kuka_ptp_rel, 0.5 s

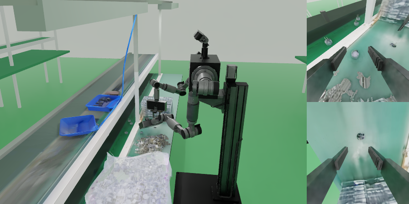R joints 130 -73 -120 -86 34 113 -49, 343 -273 60, -1 -1 -100, 98 -19 0, 44. L joints -91 -105 149 -75 17 34 -12, 422 -112 68, 50 -66 -57, -80 -60 0, 45. Camera 84 1767 973, 13 -93 -34, -99 -14 0

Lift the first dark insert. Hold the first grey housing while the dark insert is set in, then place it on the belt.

R: PTP_REL {A1 0.12, A2 -0.32, A3 -0.29, A4 0.59, A5 -0.27, A6 -0.45, A7 -0.08}
R: GRIP(42.0)
L: PTP_REL {A1 -0.04, A2 -2.40, A3 -3.32, A4 6.02, A5 -0.70, A6 -4.83, A7 3.52}
L: GRIP(44.1)
